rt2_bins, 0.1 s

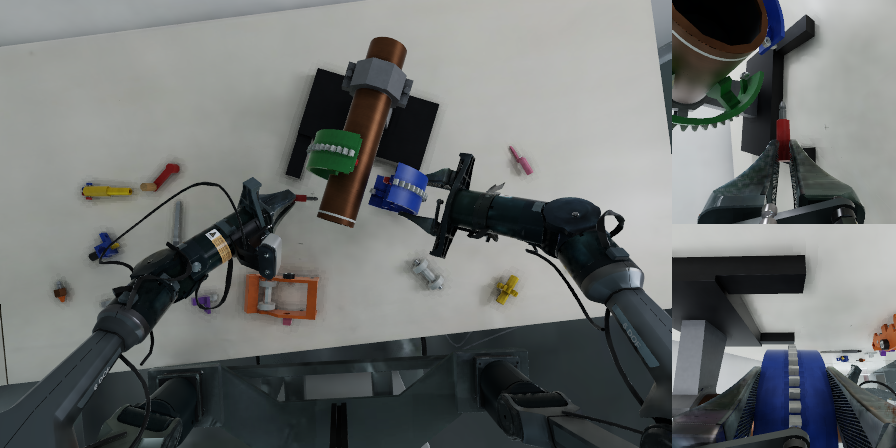R 345 -143 121, 27 73 -62, -94 35 1, 56. L 355 71 108, 49 -68 -55, -62 17 -77, 11. Camera 296 -17 696, 2 1 -100, -5 -100 -1

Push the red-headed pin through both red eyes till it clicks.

0 129 130 128 128 128 128 218 128 128 128 128 128 128 255
